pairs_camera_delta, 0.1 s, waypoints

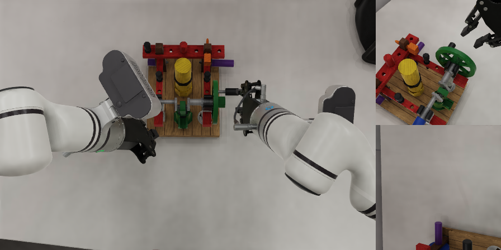R 95 -40 916, -17 -24 95, -1 97 25, 26. L -60 17 865, 38 5 93, 48 84 -25, 0. Camera 1018, 0 -28 -96

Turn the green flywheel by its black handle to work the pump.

R: position x=+2 y=+1 z=+0 rotation rx=-0.3 ry=-0.3 rz=+0.2 grip=+1 | L: position x=+0 y=-1 z=+0 rotation rx=+0.1 ry=+0.0 rz=+0.1
